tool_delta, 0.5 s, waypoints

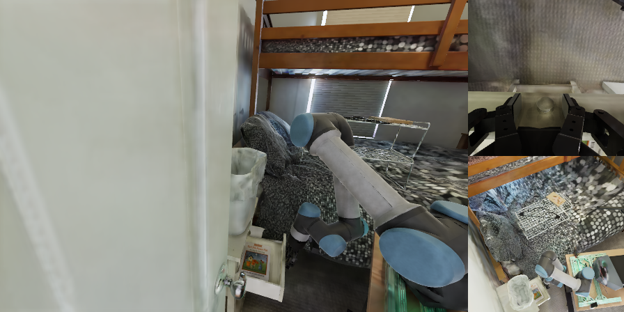R 266 726 635, -16 98 5, -27 1 -96, 52. Camera 500, 1 34 94, 100 -3 0

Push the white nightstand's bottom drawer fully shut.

R401503521500476500500
